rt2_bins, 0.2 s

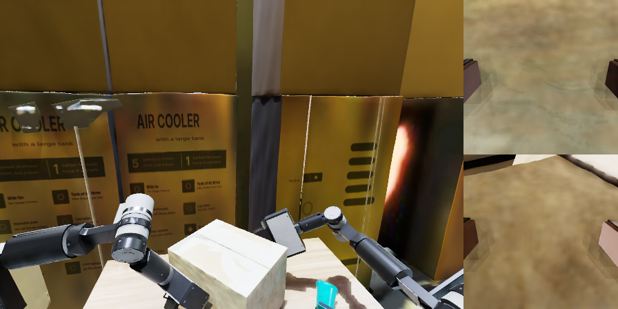R 802 -68 131, 14 86 -49, -33 -43 -84, 74. L 587 96 131, 48 -30 -82, 60 80 6, 74. Base. Camera 111 0 623, 97 1 -23, 1 -100 0

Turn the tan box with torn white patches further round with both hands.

0 127 129 128 128 128 128 0 129 127 128 128 128 128 0 128 128 128
